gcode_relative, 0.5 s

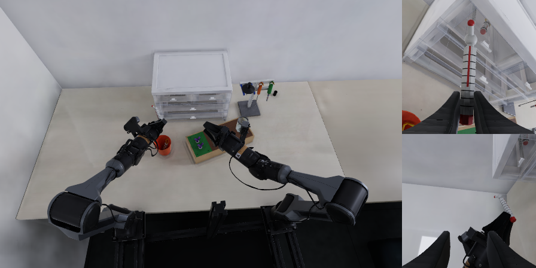R 258 -22 304, 68 73 2, 8 -4 -100, 34. L 347 168 206, 83 -32 -45, 11 -70 71, 12. Camera -159 30 990, 50 -3 -87, -5 -100 1

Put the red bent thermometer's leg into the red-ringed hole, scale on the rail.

T1 G91 G1 X0.0 Y0.0 Z0.0 A0.0 B0.0 C0.0 S33.0
T2 G91 G1 X-28.2 Y-35.9 Z24.1 A-11.8 B-3.0 C-4.2 S6.2
